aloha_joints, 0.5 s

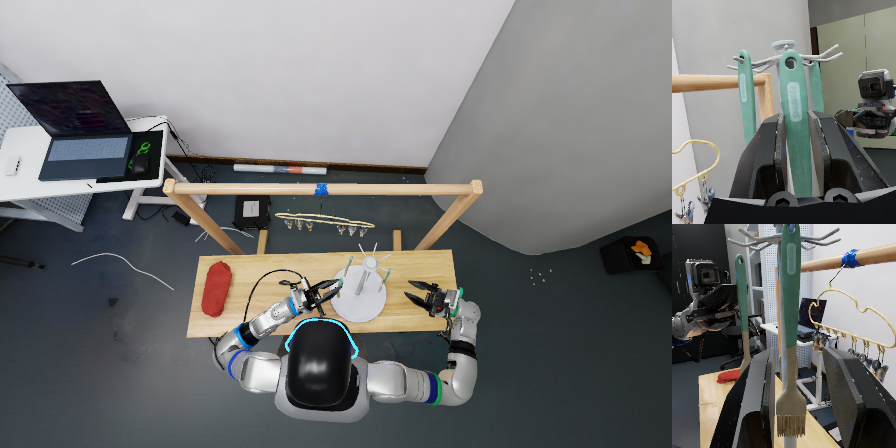R joints -1 -66 -7 11 83 -11 89, 218 -213 328, 33 91 24, 94 -33 -1, 29. L joints -19 47 -26 -47 -47 0 -7, 210 -18 363, 41 -83 38, -89 -45 -2, 15. Camera 62 -15 1161, 37 1 -93, 5 -100 1
[-0.331, 0.817, -0.459, -0.819, -0.813, -0.006, -0.118, 0.18, -0.012, -1.147, -0.125, 0.198, 1.445, -0.192, 1.559, 0.36]

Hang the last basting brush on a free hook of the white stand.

[-0.449, 0.788, -0.467, -0.847, -0.886, 0.104, -0.025, 0.00, -0.012, -1.147, -0.125, 0.198, 1.445, -0.192, 1.559, 0.36]
